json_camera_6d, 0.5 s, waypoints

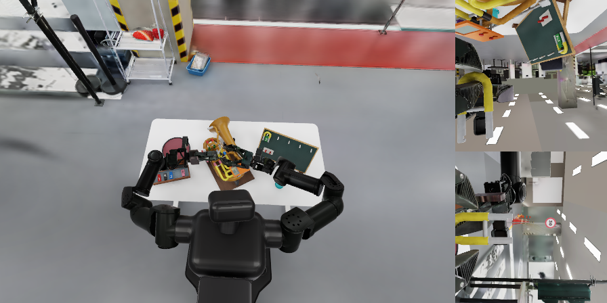R -33 7 1248, -96 -27 11, 29 -85 45, 57. L -39 21 1277, 100 -7 6, 2 -43 -90, 14. Camera 1415, -1 -47 -88
{"right": {"position": [-0.033, 0.007, 1.248], "rotation": [0.028, -0.460, -0.887, 0.291, -0.845, 0.448], "gripper": 0.057}, "left": {"position": [-0.039, 0.021, 1.277], "rotation": [-0.091, -0.900, 0.427, 0.019, -0.430, -0.902], "gripper": 0.014}}

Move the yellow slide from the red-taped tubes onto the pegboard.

{"right": {"position": [-0.041, 0.004, 1.250], "rotation": [0.020, -0.461, -0.887, 0.291, -0.846, 0.446], "gripper": 0.032}, "left": {"position": [-0.039, 0.020, 1.277], "rotation": [-0.091, -0.899, 0.427, 0.017, -0.430, -0.902], "gripper": 0.000}}
